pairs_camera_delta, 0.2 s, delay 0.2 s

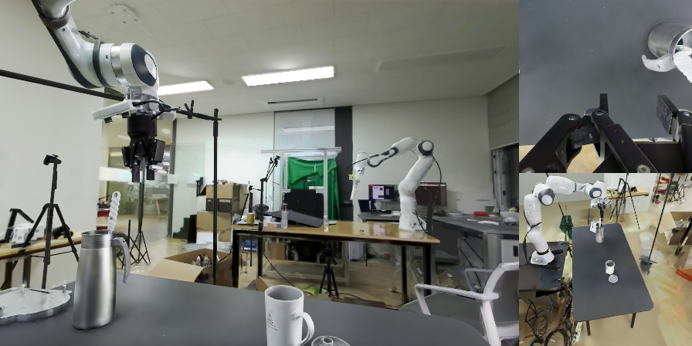R -310 13 673, 6 99 -12, -90 11 43, 52. Camera 344, 1 -100 8

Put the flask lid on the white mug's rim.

position x=+54 y=+21 z=-20 rotation rx=+0.5 ry=-1.6 rz=+2.4 grip=-1
